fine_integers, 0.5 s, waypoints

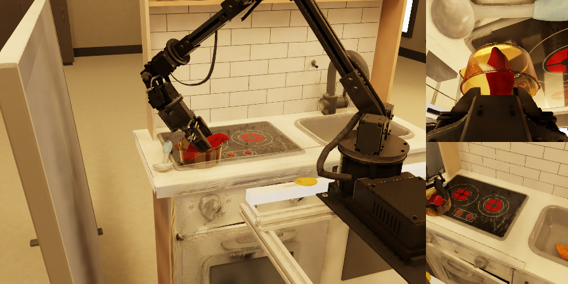R 246 187 117, -20 -54 -82, 93 -36 0, 37. Camera -479 381 442, 88 -26 -40, -28 -96 1
24570,18706,11710,22303,15341,-7032,3702

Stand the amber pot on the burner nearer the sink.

25023,19355,13886,22353,15327,-7132,3730
